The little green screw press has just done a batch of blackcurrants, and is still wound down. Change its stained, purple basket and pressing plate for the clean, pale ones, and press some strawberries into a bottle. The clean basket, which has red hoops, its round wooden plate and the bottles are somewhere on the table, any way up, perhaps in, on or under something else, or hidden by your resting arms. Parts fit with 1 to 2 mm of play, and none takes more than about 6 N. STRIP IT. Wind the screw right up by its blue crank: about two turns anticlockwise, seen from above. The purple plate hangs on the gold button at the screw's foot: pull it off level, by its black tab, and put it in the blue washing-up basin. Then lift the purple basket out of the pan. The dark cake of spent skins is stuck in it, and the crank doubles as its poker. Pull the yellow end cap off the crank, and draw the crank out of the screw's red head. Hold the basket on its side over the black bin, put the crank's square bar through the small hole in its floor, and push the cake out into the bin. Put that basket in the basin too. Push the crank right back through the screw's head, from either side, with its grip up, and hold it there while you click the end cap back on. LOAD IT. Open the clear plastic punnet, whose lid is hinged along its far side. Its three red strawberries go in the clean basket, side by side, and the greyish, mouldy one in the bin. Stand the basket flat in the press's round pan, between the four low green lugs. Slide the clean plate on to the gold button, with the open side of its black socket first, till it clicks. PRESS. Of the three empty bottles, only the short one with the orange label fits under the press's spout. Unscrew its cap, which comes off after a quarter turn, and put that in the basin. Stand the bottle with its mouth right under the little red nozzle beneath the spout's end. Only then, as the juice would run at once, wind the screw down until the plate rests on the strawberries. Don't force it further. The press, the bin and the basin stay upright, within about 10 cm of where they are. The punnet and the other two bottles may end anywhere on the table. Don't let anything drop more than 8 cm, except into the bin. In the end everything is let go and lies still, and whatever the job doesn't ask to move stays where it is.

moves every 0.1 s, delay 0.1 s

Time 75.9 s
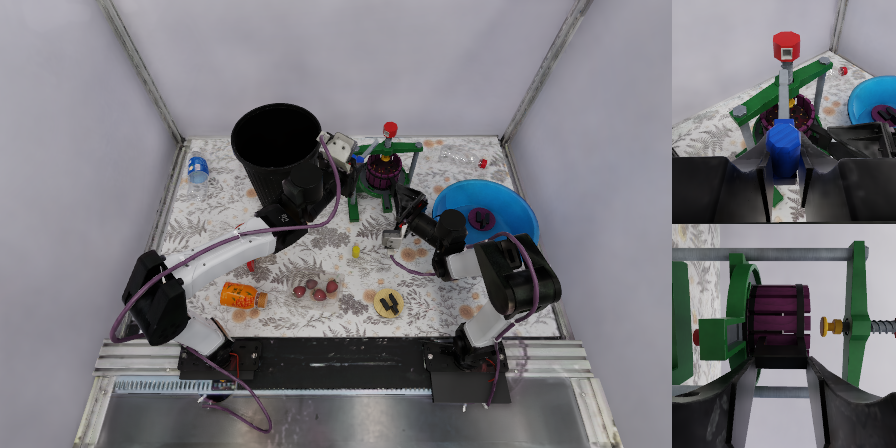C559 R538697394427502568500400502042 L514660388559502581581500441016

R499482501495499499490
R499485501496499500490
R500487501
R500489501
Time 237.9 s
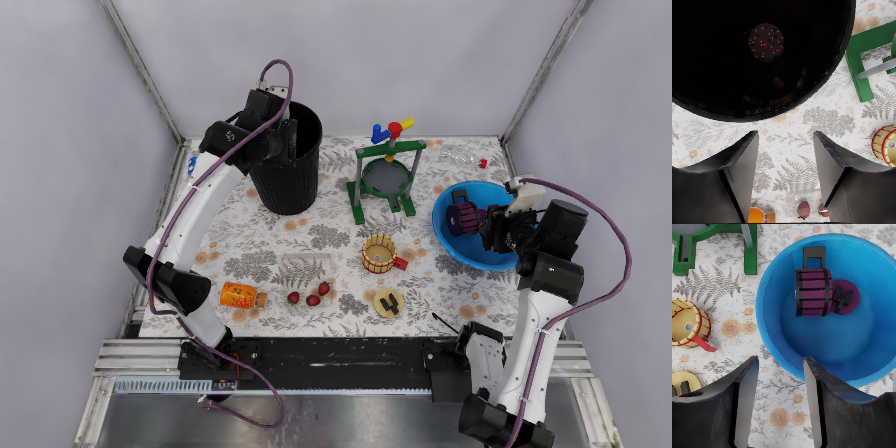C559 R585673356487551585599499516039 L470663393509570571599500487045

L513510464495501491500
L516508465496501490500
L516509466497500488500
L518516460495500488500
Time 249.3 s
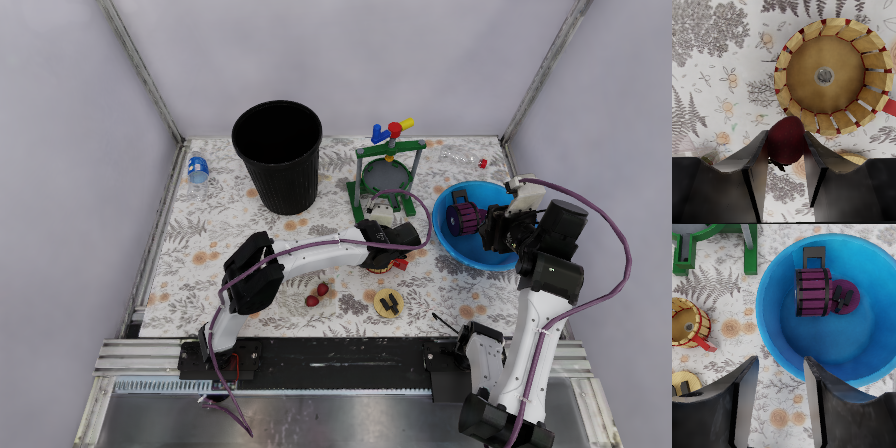C559 R585673356487551585599499516039 L521721358497582558599511490027

L521493516504501493500
L521493516504501493500
L520493516505501493500
L518492513505501494500
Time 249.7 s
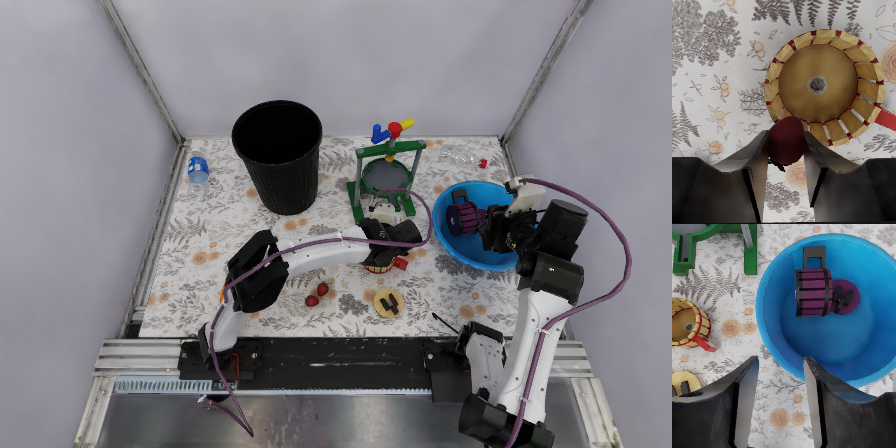C559 R585673356487551585599499516039 L523723360498582557599509490027

L516491512505501494500
L515490510505501494500
L515489510505500494500
L514489510504500494500
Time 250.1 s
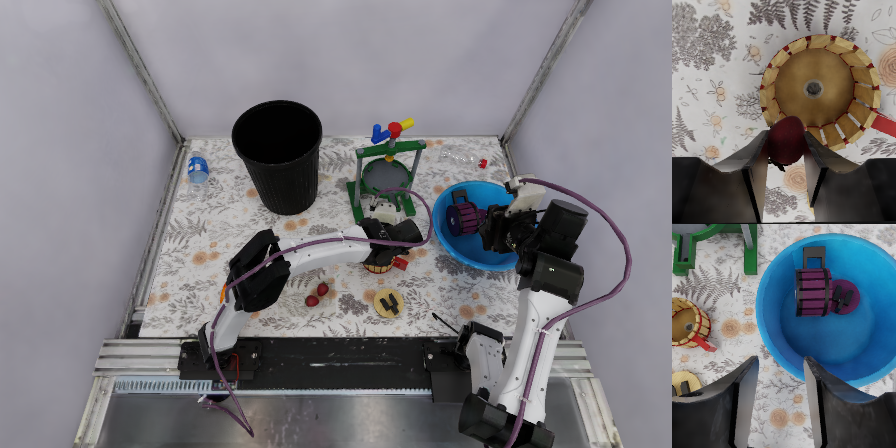C559 R585673356487551585599499516039 L524723360499582558599509489027

L513489509504500495500
L512490509504500495500
L509493506503500497500
L504497504
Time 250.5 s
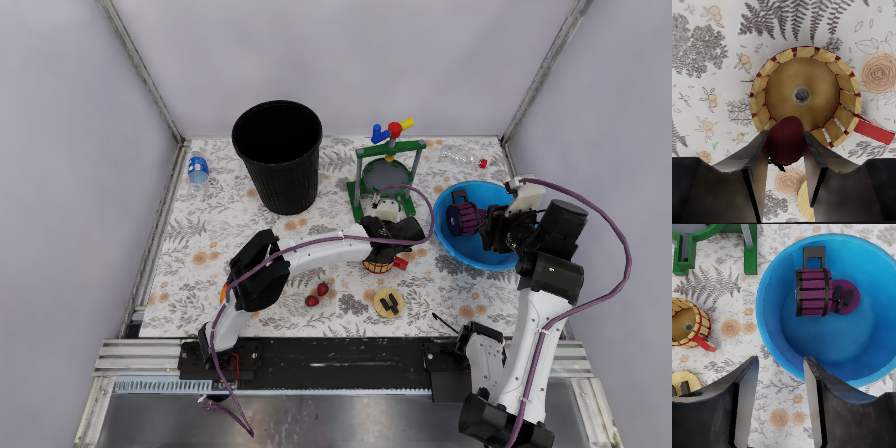C559 R585673356487551585599499516039 L527721362503580559599504489027

L500499502
L498500501
L498500501
L498500501
L498500501
L498500501
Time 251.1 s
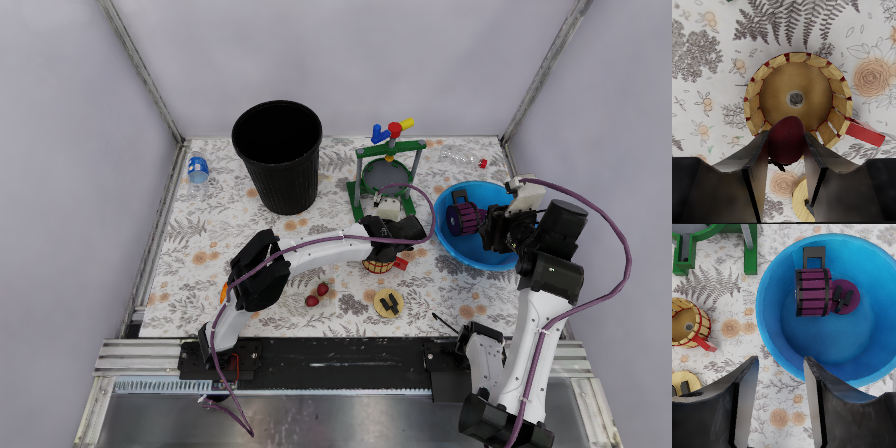C559 R585673356487551585599499516039 L528721362503580560599504489027

hold
hold
hold
hold
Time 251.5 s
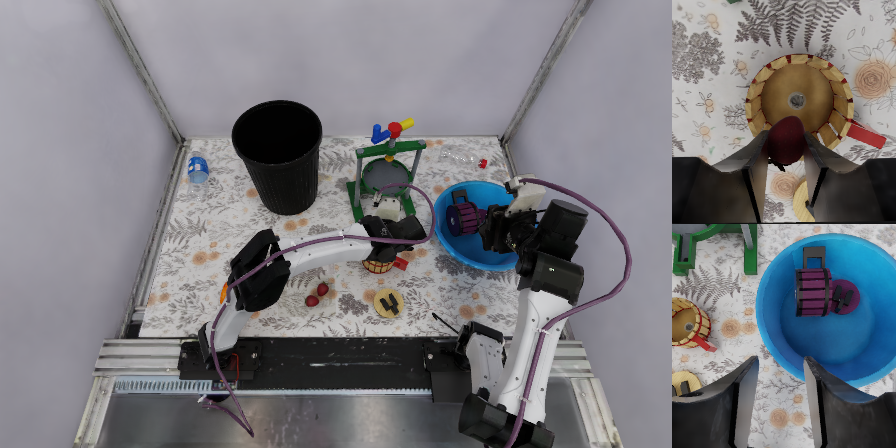C559 R585673356487551585599499516039 L528721363503580560599504490027

L502505513503493502500
L505509527506485503500
L506516531507483504500
L500522526505482504500
L492524512503488504500
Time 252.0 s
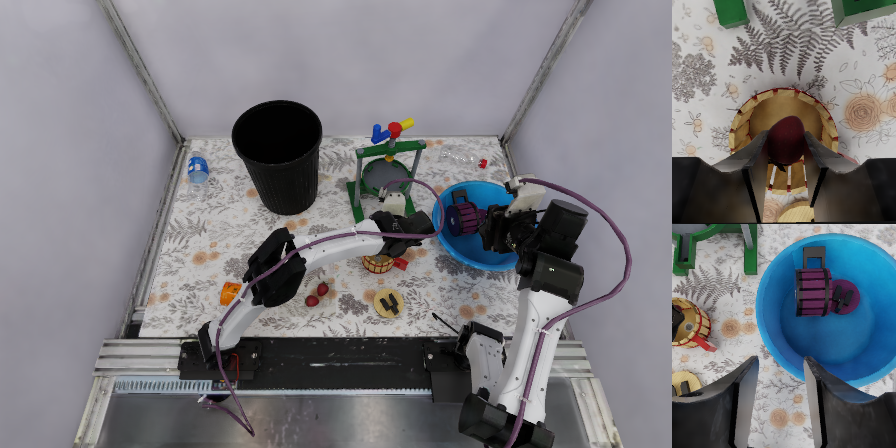C559 R585673356487551585599499516039 L532725371494576565600507501027

L492521504502492502500
L494520500501495500500
L495524499501496500500
L495523498
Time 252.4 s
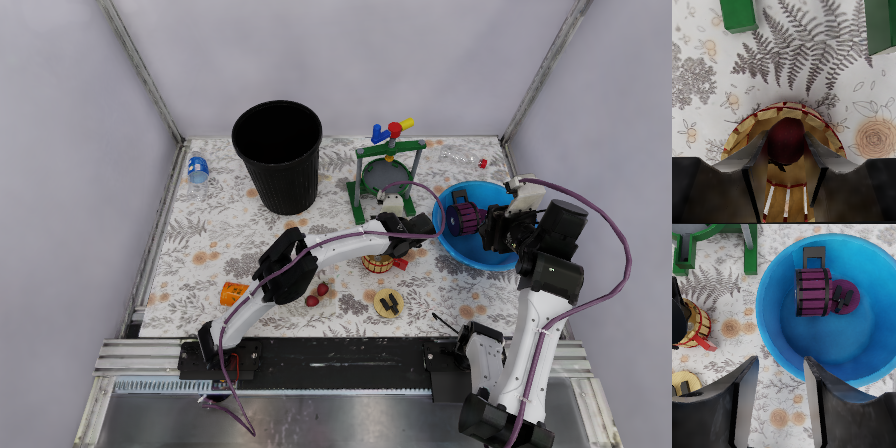C559 R585673356487551585599499516039 L531730373490575565599509506027

L495518498
L496512498500498500514
L496508498500498499509
L496507498500498500506
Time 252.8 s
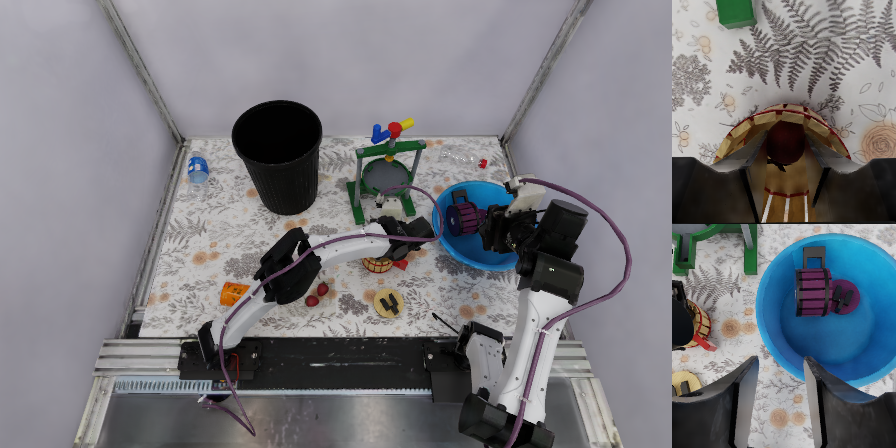C559 R585673356487551585599499516039 L531733373489575566599509506038

L495507497
L495506496
L495505496
L496504495
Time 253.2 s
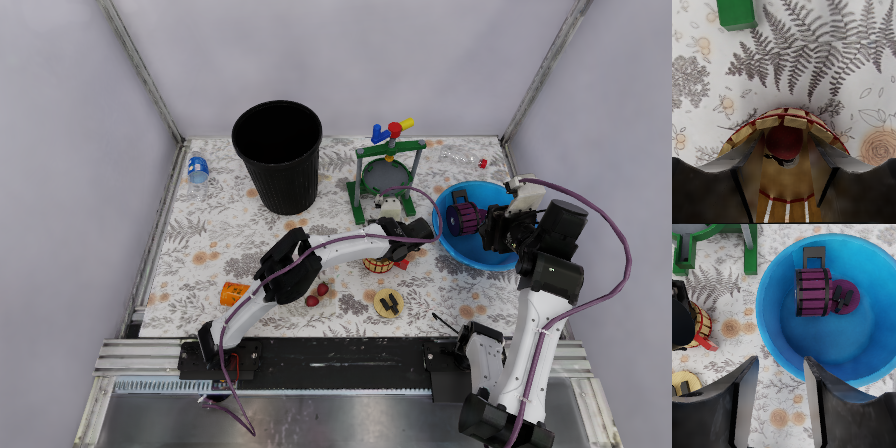C559 R585673356487551585599499516039 L531734374488573567599507509036

L497487494
L498470494498502501500
L492455490498502501506
L489441487498502500506
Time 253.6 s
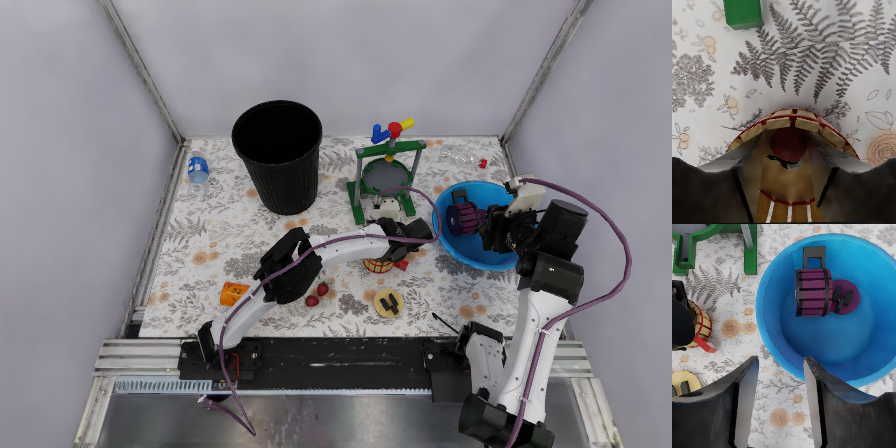C559 R585673356487551585599499516039 L528734373485574566599511510036

L488440477500505496509
L488443468502507492505
L488454462503509491500
L492468457503511491500
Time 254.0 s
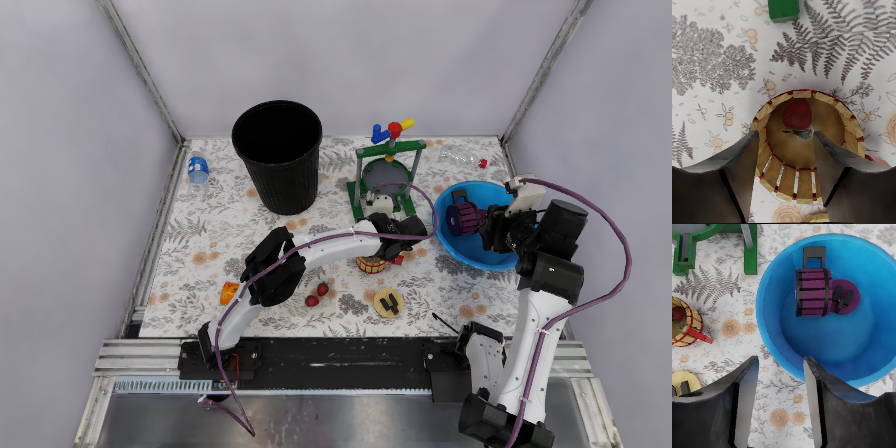C559 R585673356487551585599499516039 L519722365486575565599513507045

L499478458504513490500
L501484460504513490500
L498484463505514489500
L496482466506514488500
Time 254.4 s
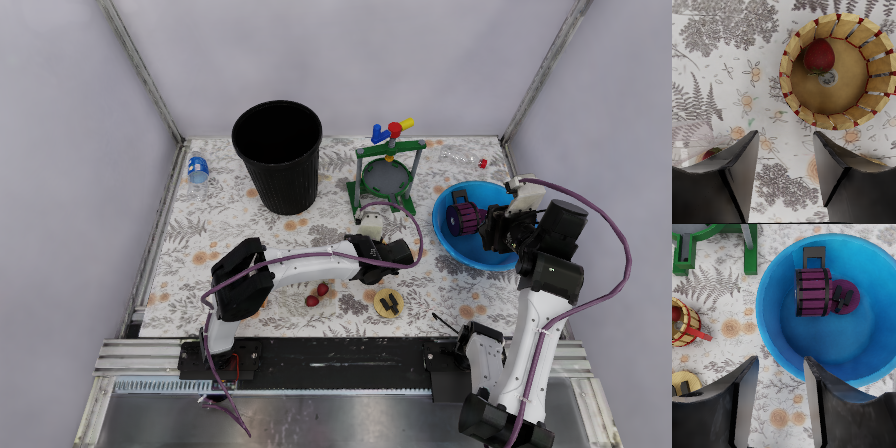C559 R585673356487551585599499516039 L514721351495574567599510496045

L494482469506514488500
L488483479506514489500
L483486487507514490500
L479489494507513491500
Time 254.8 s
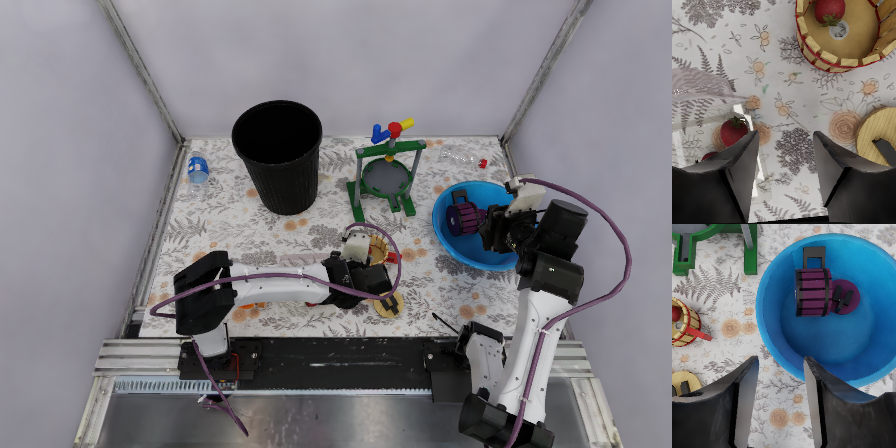C559 R585673356487551585599499516039 L504721342506572569599506484045

L481490499508512492500
L488490505507511492500
L492491508507509493500
L494491510506508494500
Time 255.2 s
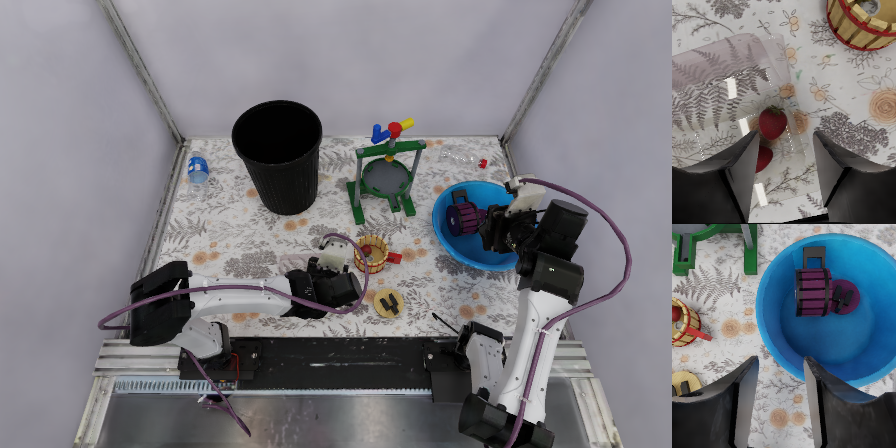C559 R585673356487551585599499516039 L493723341514569571597506476045

L498491508505507494500
L505489506504506494500
L509491505503505494500
L512494504502505494500
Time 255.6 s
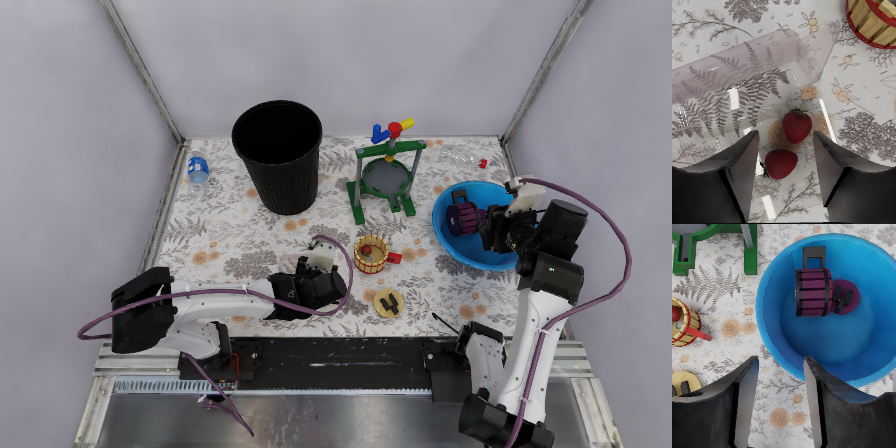C559 R585673356487551585599499516039 L489723342517566573596506473045

L510497503501504494500
L509498503501504494500
L511497503502503494500
L511496504502503494500
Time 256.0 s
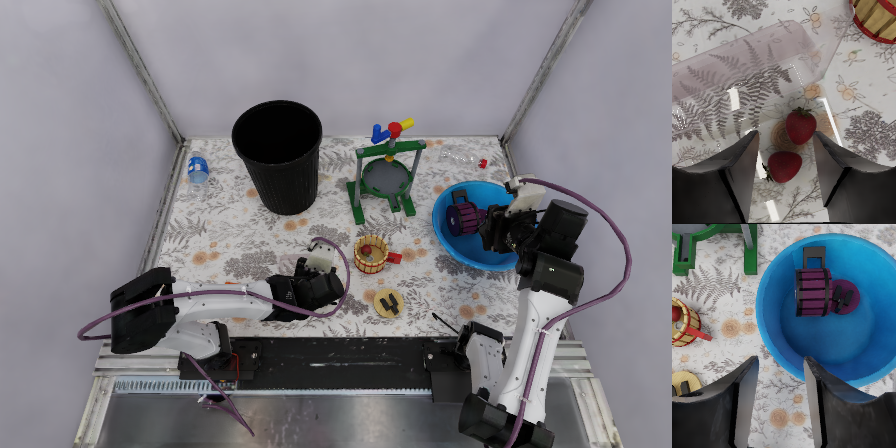C559 R585673356487551585599499516039 L488727342517567573596507471045

L512494504502503494500
L513492504502503494500
L513491503501502494500
L513490503501502494500
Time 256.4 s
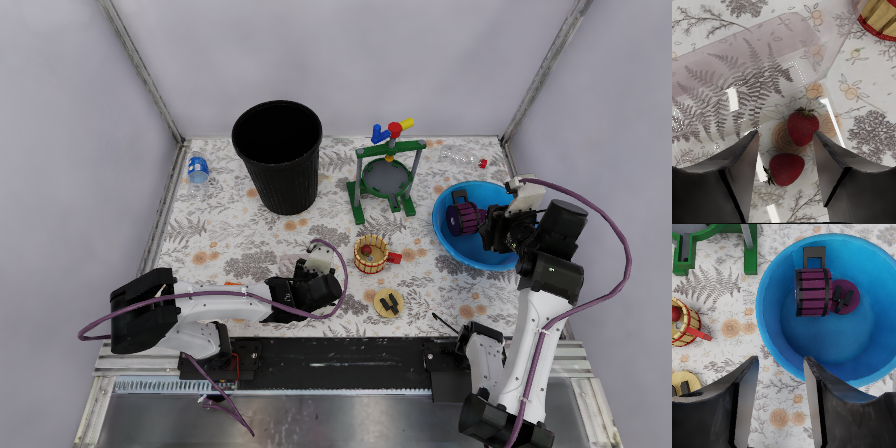C559 R585673356487551585599499516039 L488728342518566573595506471045

L512490503501502495500
L512490503501502495500
L511491503501502495500
L509491502501502496500
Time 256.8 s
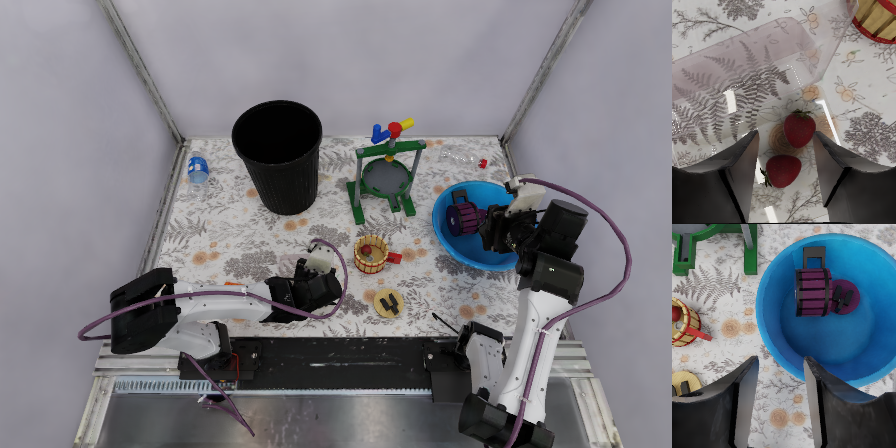C559 R585673356487551585599499516039 L489727342520565573595504470045

L508492502501501497500
L505493501
L504495501
L504496501
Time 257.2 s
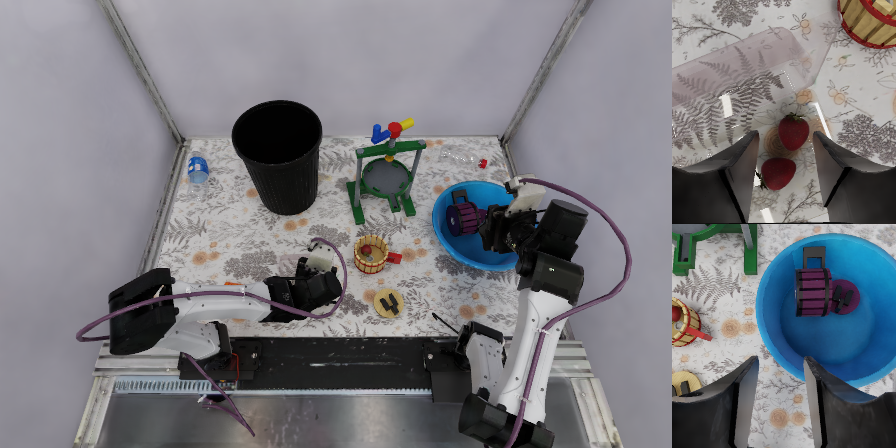C559 R585673356487551585599499516039 L490726343522565573595503469045

L503496501
L502498500
hold
hold
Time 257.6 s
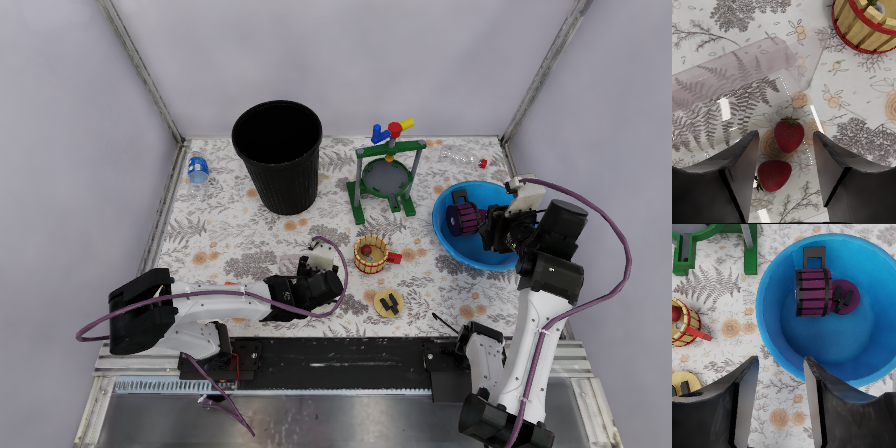C559 R585673356487551585599499516039 L491725343523564573595502469045

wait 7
L499510500501503500495
L499519500503506499495
L499519500503506499500
L496524499502506500500
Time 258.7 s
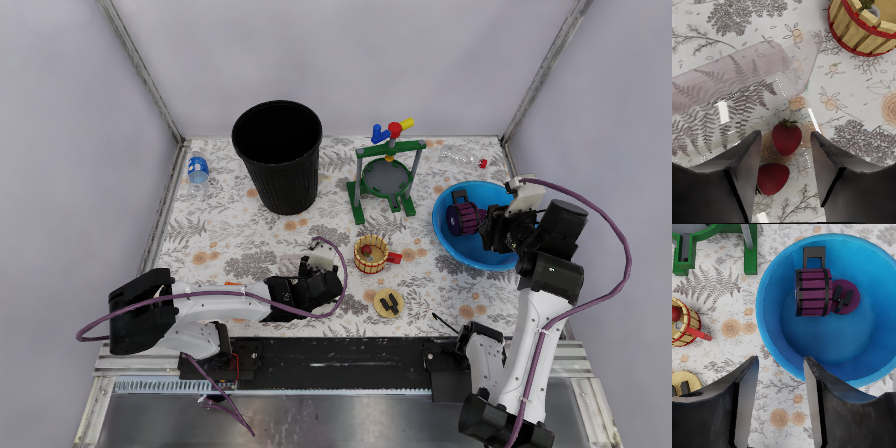C559 R585673356487551585599499516039 L491727343525562574594502467041

L499521500501505500500
L500522500501504499500
L498524500
L497522500
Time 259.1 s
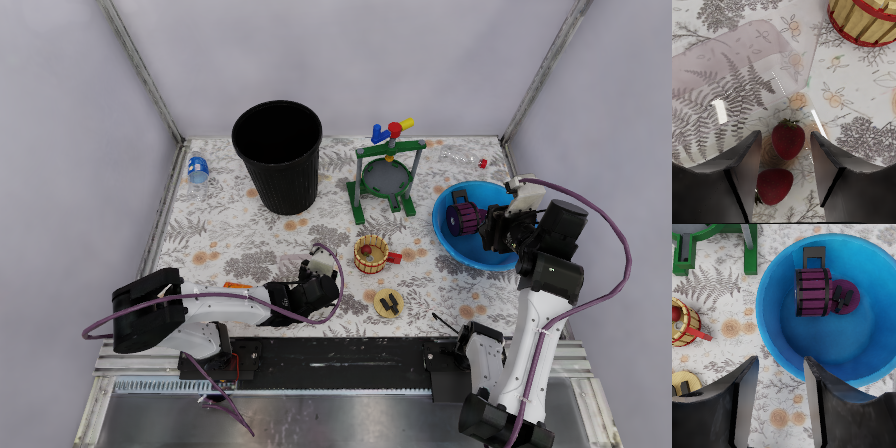C559 R585673356487551585599499516039 L491731343528561574593502463041

L497519500
L496517500
L495517499
L494518499
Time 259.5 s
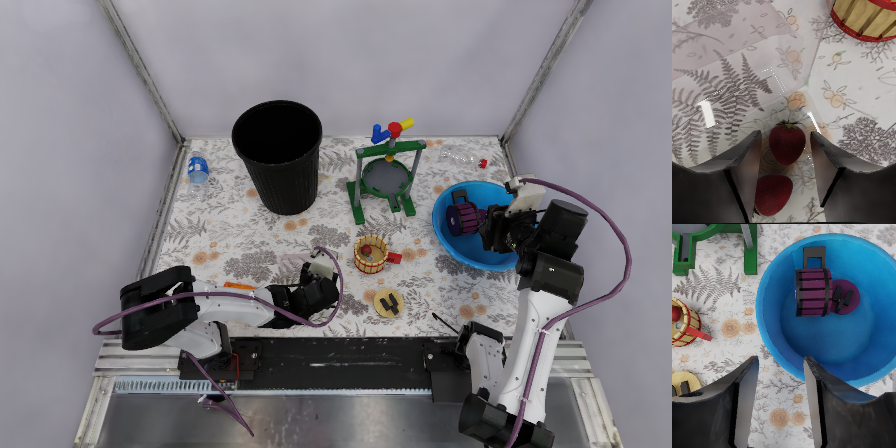C559 R585673356487551585599499516039 L492734343529560574593502463040

L494518499
L494516499
L492515498
L491514498498500502500
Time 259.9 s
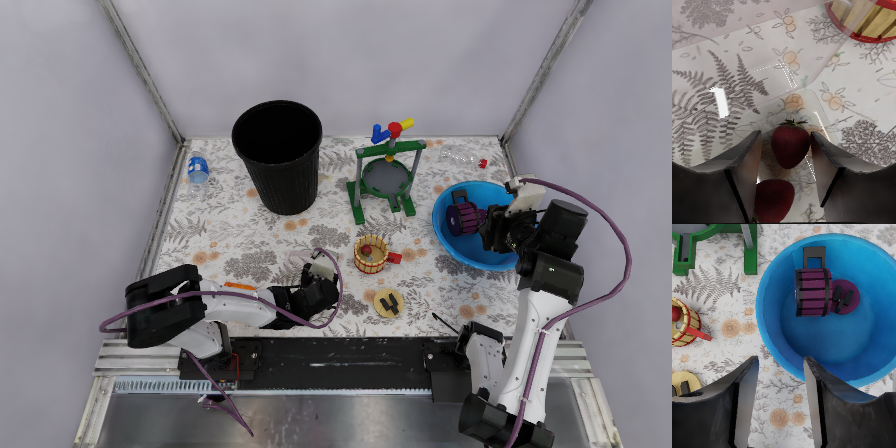C559 R585673356487551585599499516039 L493735344530560575593500463040

L490514497498500503500
L490514497498500503500
L490514497498500503500
L490513497498500503500
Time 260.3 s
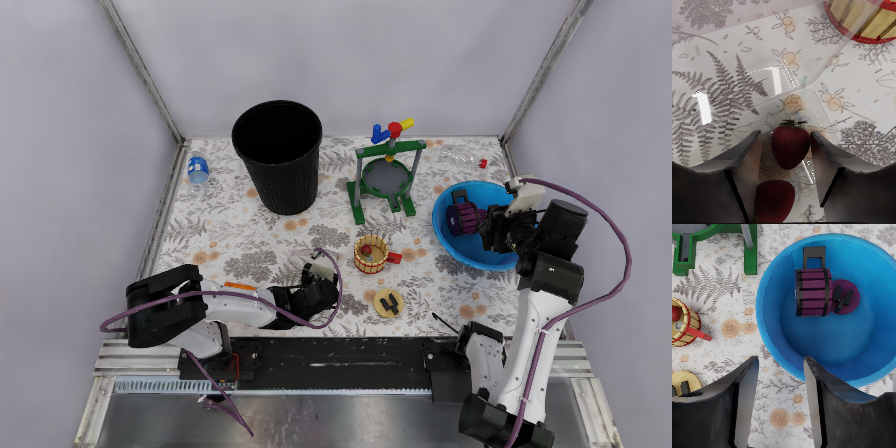C559 R585673356487551585599499516039 L493735344530559575593500463040

L490513497498500504500
L490513497497500504500
L490513497497500504500
L490513497497500504500
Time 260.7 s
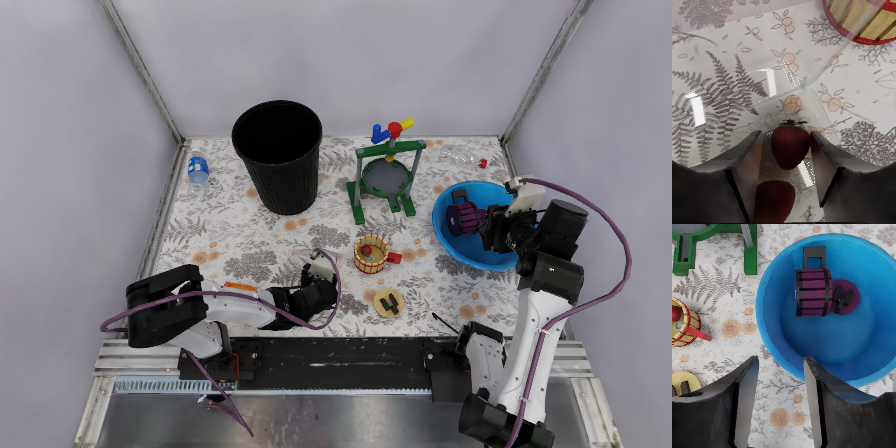C559 R585673356487551585599499516039 L493735344531558575593499463040

L490513497497500504500
L490513497497500504500
L490512497497500505500
L490512497497500505500
L490512497497500505500
L489512497497500505494
L487512496497500505494
L487511496497500505495
L488509497498500504500
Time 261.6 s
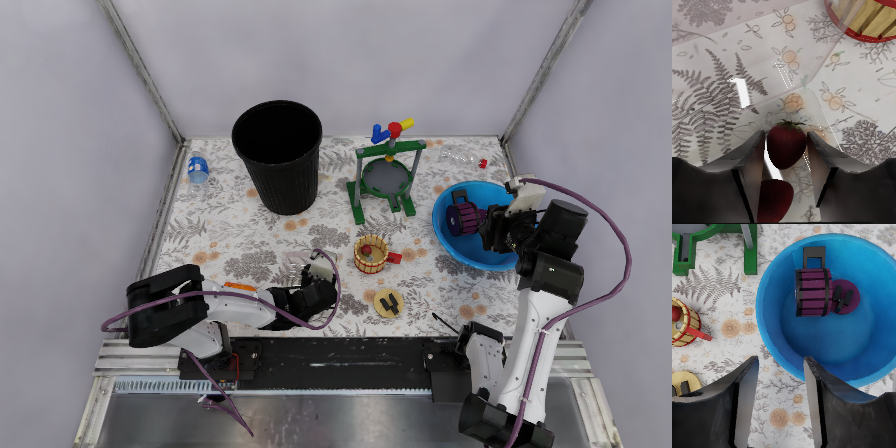C559 R585673356487551585599499516039 L491737343529561574593501463034

L495503498
L497500500
L498500500
L498500500
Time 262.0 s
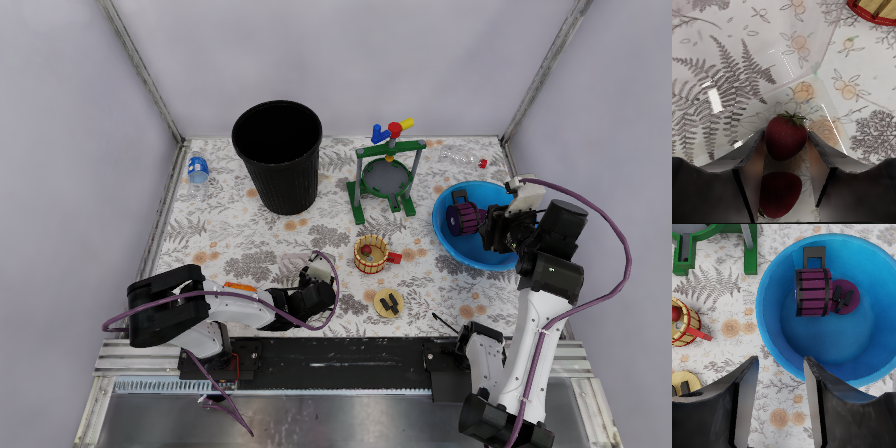C559 R585673356487551585599499516039 L490738343529561573593502462034

hold
hold
hold
hold
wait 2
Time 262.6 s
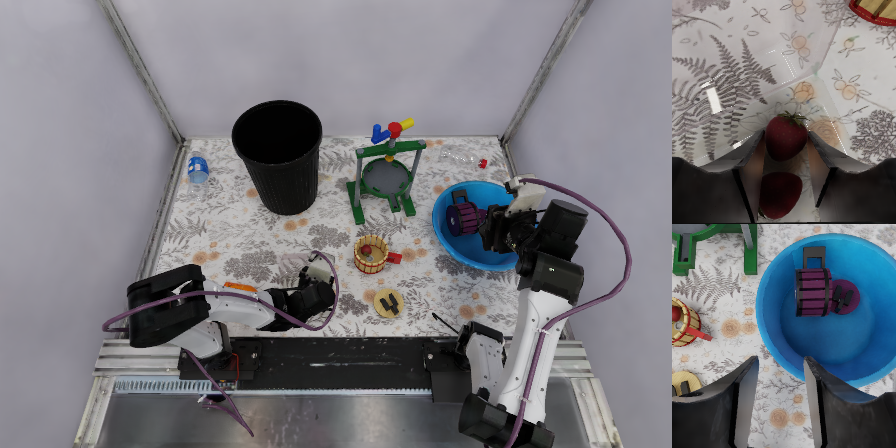C559 R585673356487551585599499516039 L490738343529561574593501463034

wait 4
L500499501
L500499502
L501499502500500500491
L501499502500501500491
L502499501500501500493
L502499501
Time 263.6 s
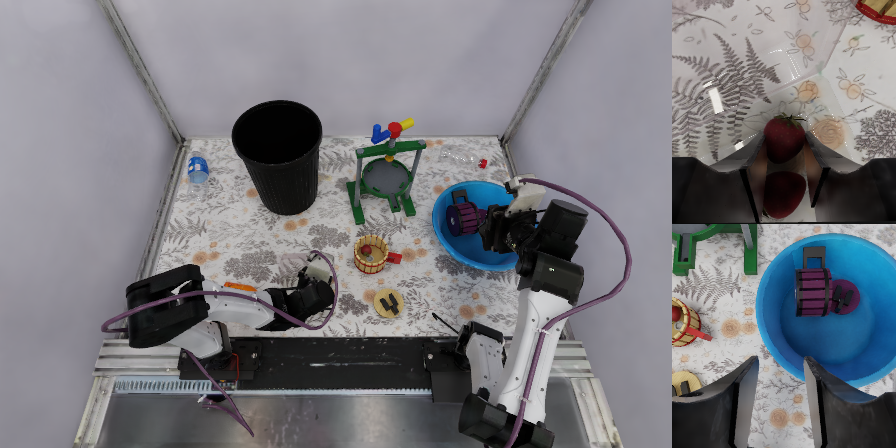C559 R585673356487551585599499516039 L489739343528562573593502463028

L502499501
L502499501
L502499501
L502498501
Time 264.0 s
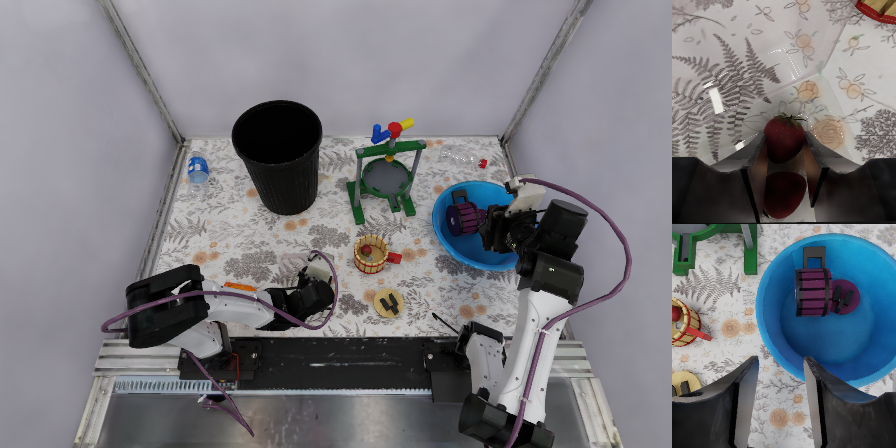C559 R585673356487551585599499516039 L489739343528562573593502462028

L502498501
L502499501
L502498501
L502498501
L502498501
L502499501
L502499501
L502499501
L502498501
L502499501
L502499501
L502489500
L501480499
L501463496
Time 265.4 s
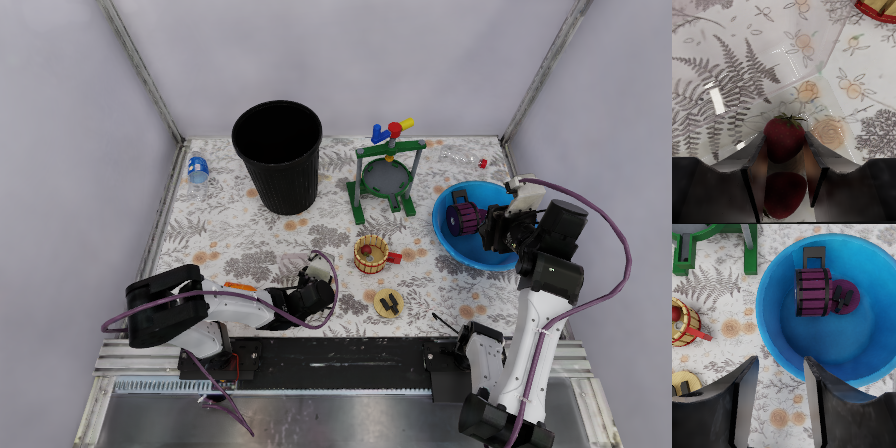C559 R585673356487551585599499516039 L489738343528563573592503462028

L502449494
L514444490497505500500
L524449484493509504500
L532466488490513507500
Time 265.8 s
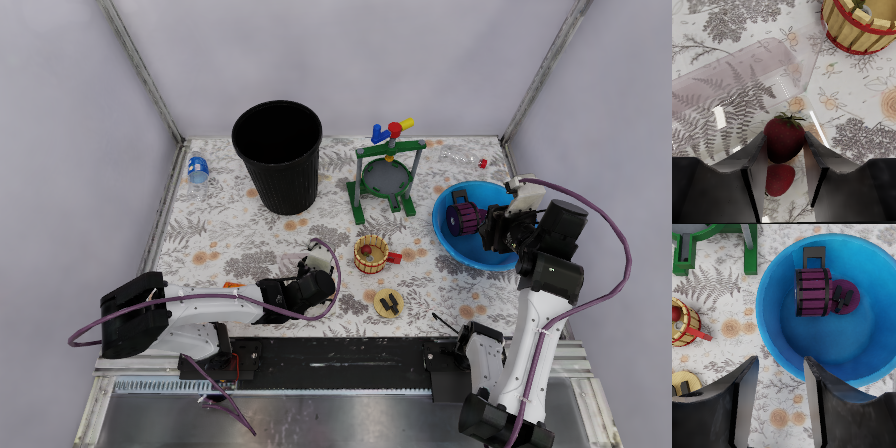C559 R585673356487551585599499516039 L492722344531561573592500461028

L536482492489515508500
L535496497489517509500
L535501504489517508500
L538496509490517504500
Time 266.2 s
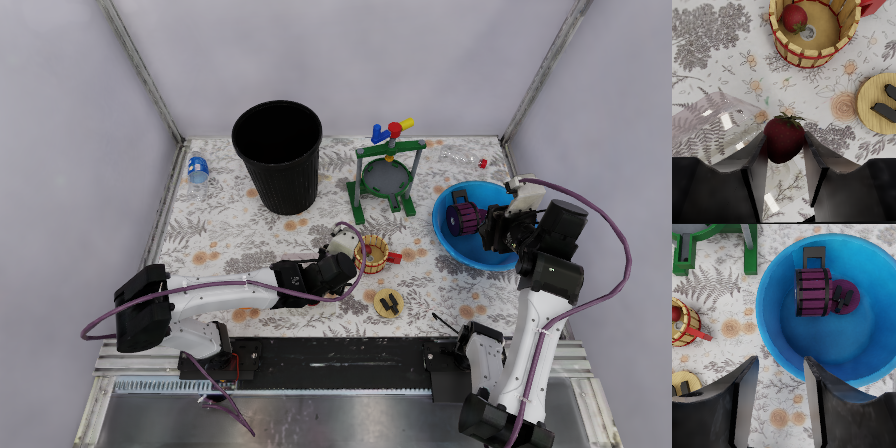C559 R585673356487551585599499516039 L505714344536569562586501449028

L542492512491517501500
L542496516492518500500
L540501519492519500500
L536505520492519501500
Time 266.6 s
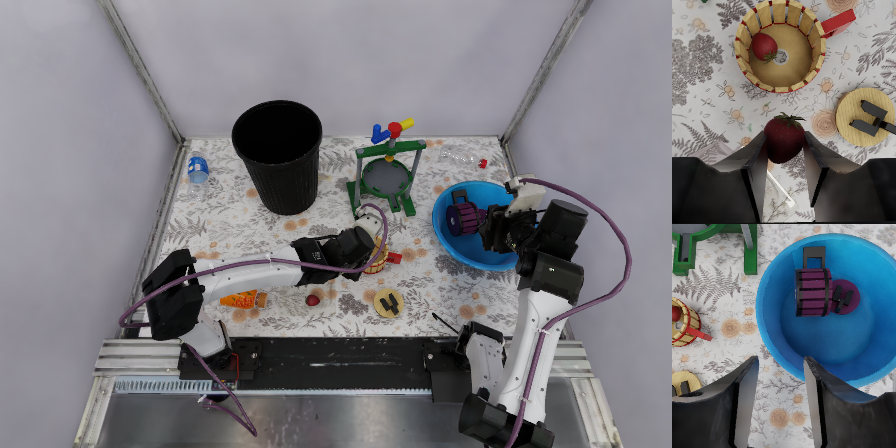C559 R585673356487551585599499516039 L516712352543574552579498438028

L527504513493516500500
L520505510494514499500
L514506507495513498500
L512507509496511498500
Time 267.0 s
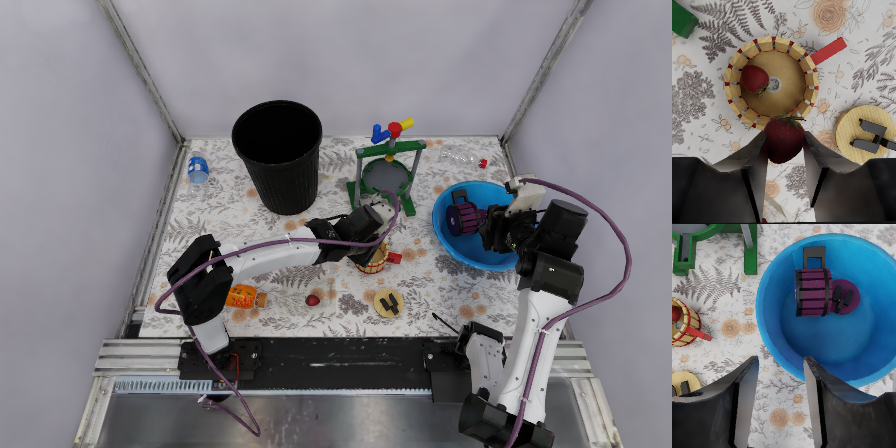C559 R585673356487551585599499516039 L521714358546578543572496430028

L512507509496510498500
L513505507497509498500
L514502505498508497500
L513501504498507497500
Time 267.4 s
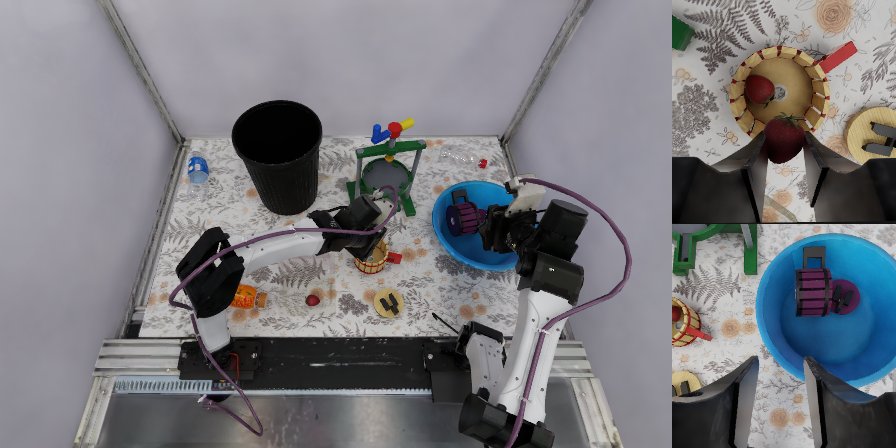C559 R585673356487551585599499516039 L522717362548579537567494426028

L511501504498506497500
L511502504498506497500
L511501504498506497500
L510500501498505497500
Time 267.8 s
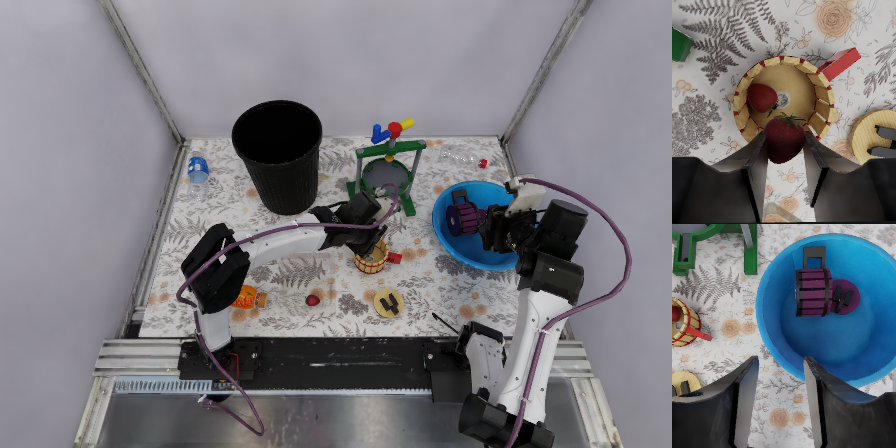C559 R585673356487551585599499516039 L522719364549580535565493424028

L510499499499504497500
L509498497499503497500
L509497497499502497500
L509497497499502497500
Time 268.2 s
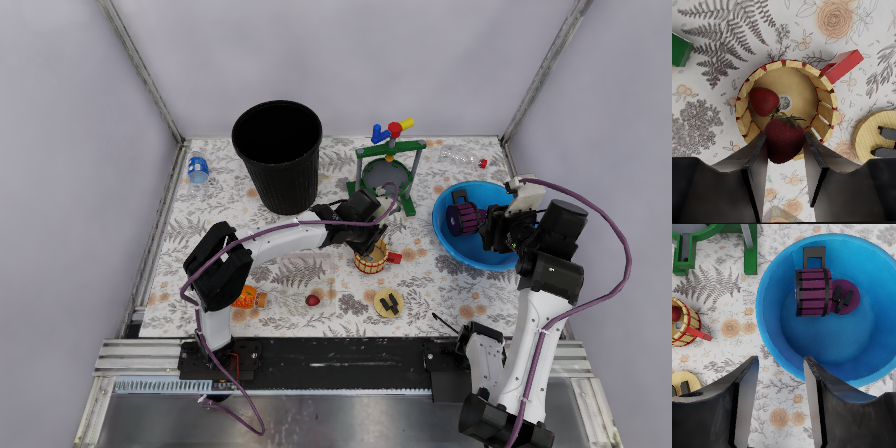C559 R585673356487551585599499516039 L523719365550580534564493423028

L509498497499502497500
L509498497499502497500
L507498498
L506498499
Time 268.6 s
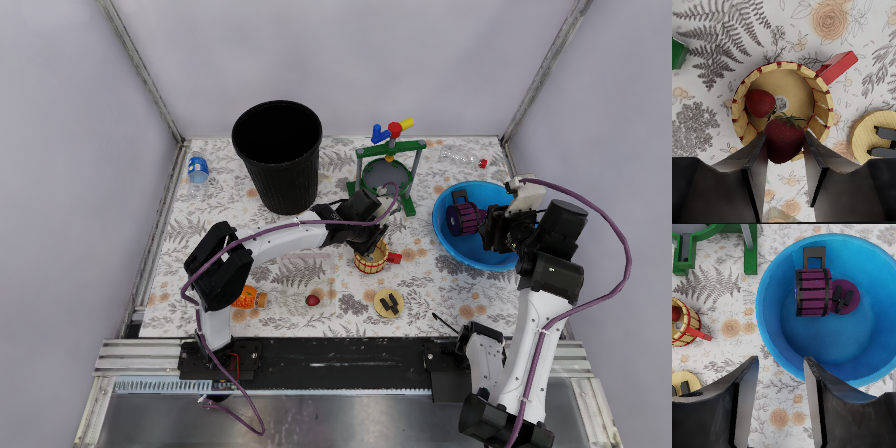C559 R585673356487551585599499516039 L524719364551580532563491423028

L505498499
L504498500
L503499500
hold
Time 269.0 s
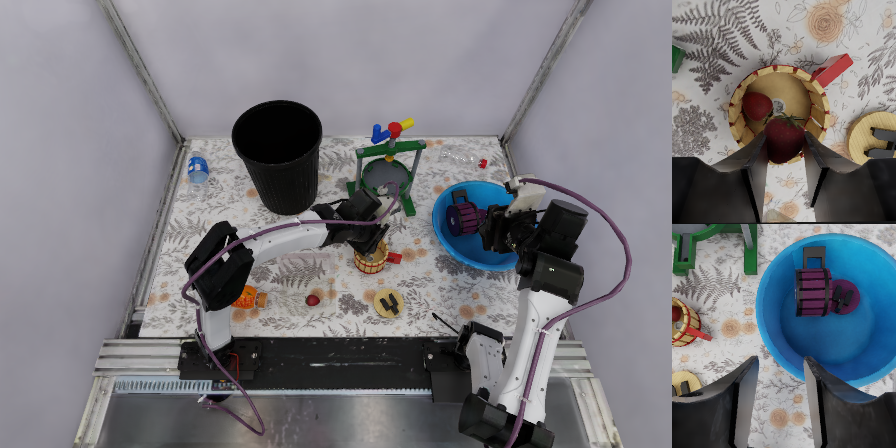C559 R585673356487551585599499516039 L524718365552579532562490422028

hold
hold
hold
hold
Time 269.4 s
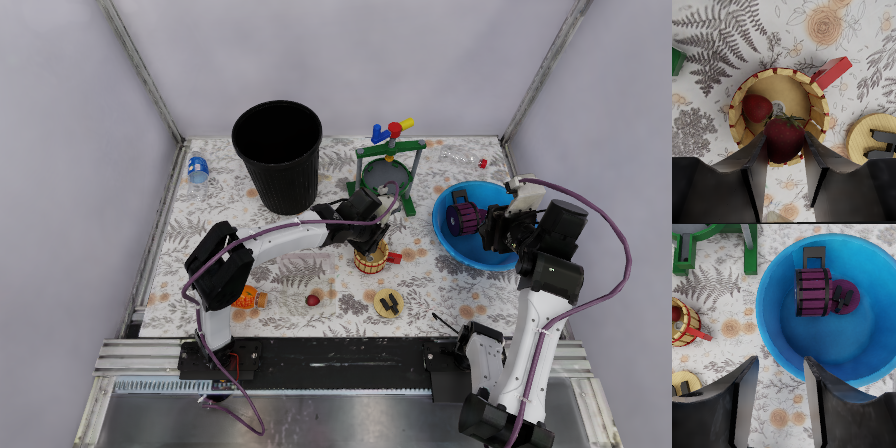C559 R585673356487551585599499516039 L525718365553579532562490422028

L509510503498503500500
L519519506496507499500
L521526507495508498500
L516529503496508499500
L506525501498505499500
